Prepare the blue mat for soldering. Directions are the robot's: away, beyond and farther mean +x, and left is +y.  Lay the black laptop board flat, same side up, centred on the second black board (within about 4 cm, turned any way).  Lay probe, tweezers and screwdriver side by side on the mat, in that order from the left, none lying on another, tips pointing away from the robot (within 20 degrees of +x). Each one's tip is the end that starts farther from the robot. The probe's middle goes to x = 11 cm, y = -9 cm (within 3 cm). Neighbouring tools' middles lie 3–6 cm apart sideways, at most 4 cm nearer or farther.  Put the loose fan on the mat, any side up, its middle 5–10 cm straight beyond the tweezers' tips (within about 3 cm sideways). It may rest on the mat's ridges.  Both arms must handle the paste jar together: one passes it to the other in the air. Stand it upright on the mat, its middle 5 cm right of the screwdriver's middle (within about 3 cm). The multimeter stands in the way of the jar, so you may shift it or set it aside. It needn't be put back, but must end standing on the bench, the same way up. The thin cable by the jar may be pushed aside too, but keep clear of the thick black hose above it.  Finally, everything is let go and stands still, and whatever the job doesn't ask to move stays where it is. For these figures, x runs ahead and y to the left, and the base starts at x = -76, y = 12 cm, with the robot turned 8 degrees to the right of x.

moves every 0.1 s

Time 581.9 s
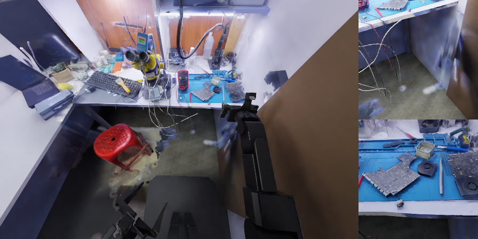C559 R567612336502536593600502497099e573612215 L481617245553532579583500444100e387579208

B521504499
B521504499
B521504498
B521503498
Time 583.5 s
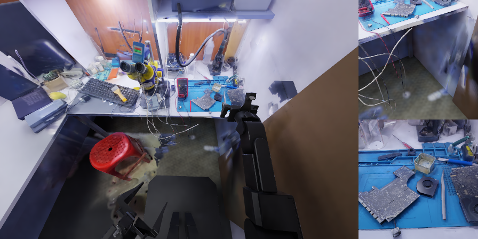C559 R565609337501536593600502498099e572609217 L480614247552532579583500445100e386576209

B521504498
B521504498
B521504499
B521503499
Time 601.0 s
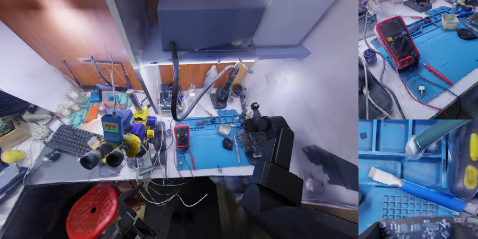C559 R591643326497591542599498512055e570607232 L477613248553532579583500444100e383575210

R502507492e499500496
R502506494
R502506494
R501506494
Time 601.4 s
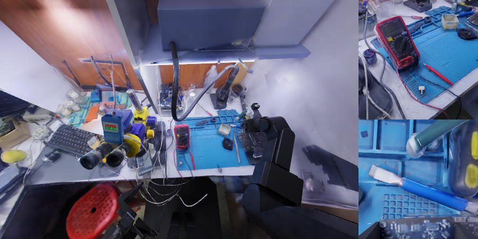C559 R591643326496591542599499512055e570607232 L477613248553532579583500444100e383575210

R501506494
R501505495
R501503497
hold
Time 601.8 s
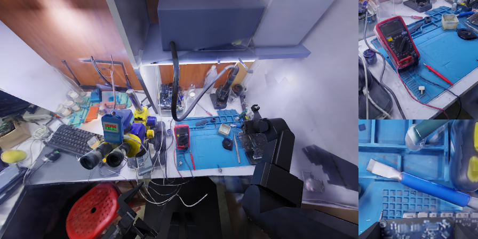C559 R592645325495591541599500511055e570607231 L477613248553532579583500444100e383575210

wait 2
R501509500
R502519500
R501524498
R501523497
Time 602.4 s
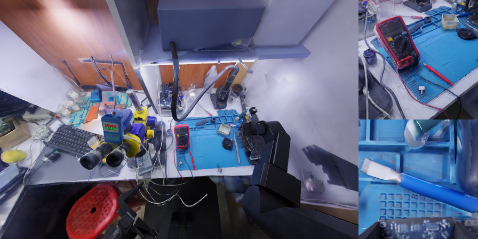C559 R591651325494591542599502510055e570607231 L477613248553532579583500444100e383575210

R502516499
R504511499
R505506499
R503505499
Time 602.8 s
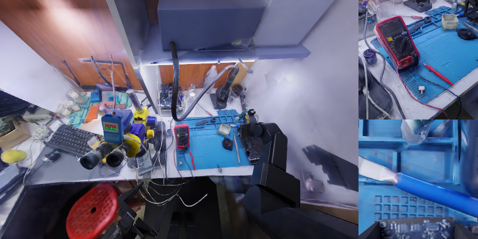C559 R591655325494591542599502510055e571607231 L477613248553532579583500444100e383575210

R502505499
R502505498
R501505498
R501505498
R501505498
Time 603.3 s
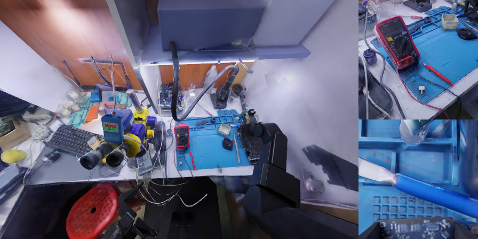C559 R592655325495591542599501510055e571607231 L477613248553532579583500444100e383575210

R501505498
R501504498
R500504498
R500503498
R500503498
R500503498
R500503498
R500503498
R500503498
R500503498
R500503498
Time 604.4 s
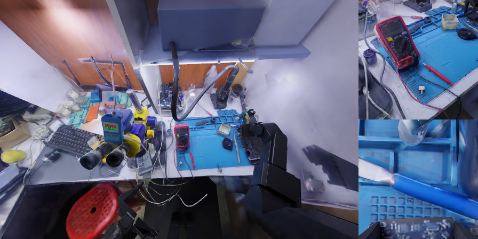C559 R592655325495591542599501511055e572607231 L477613248553532579583500444100e383575210

R500503498499500500516
R500503498499500500516
R500503498499500500515
R501496501
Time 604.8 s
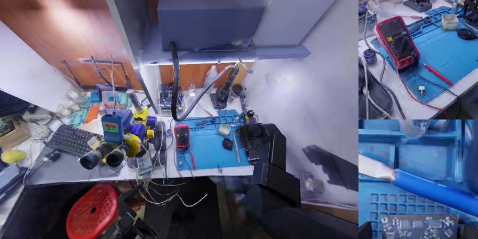C559 R591657325494591540599502511069e572607231 L477613248553532579583500444100e383575210

R501496501
R501496501
R501497501
R500488500
R500478500
R493475485502504500487
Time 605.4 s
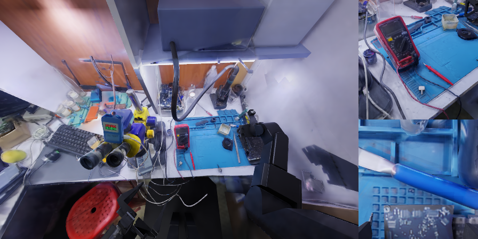C559 R593653323496592538599500510067e570607229 L477613248553532579583500444100e383575210

R486479469503507500487
R474490449502508502476
R469496443502509503483
R475496450503508502483
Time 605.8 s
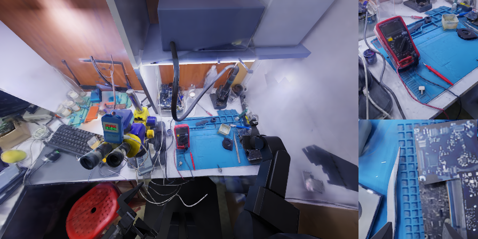C560 R593649299500592539600500500036e567607208 L485612243552532579583500445100e391573206

R480498456502506501493
R484500466502504501495e489491460
R486503471501503501500e497490464
R485504479
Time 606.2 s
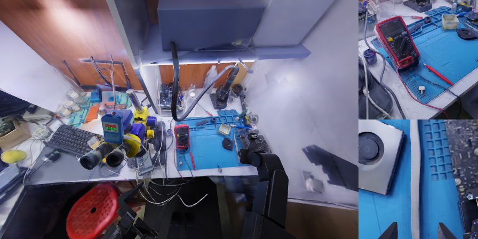C560 R587652285501592539600501494030e561604193 L485612243552532579583500445100e391573206

R492500488
R494497497
R495497500e504498496
R495498502e504499498
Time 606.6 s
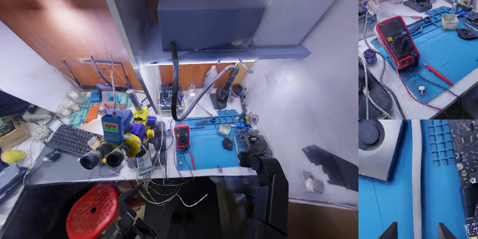C560 R586652282502592539600500494030e561603189 L485612243552532579583500445100e391573206

R495498502
R500497502
R500497502
R500497502
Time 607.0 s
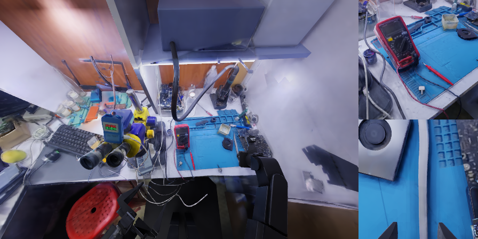C560 R585652283501592539600501494030e561603189 L485612243552532579583500445100e391573206

R500498502
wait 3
R503505506
R506511510501501500500
R505517508
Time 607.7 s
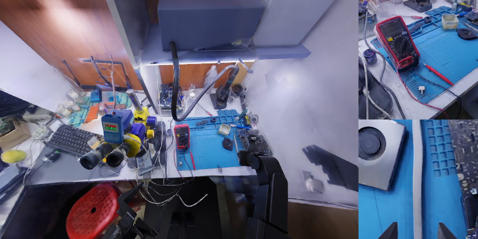C560 R587653285502591542600501494030e563603190 L485612243552532579583500445100e391573206

R501520503e512500504
R499518498e513498499
R498516496
R496514493
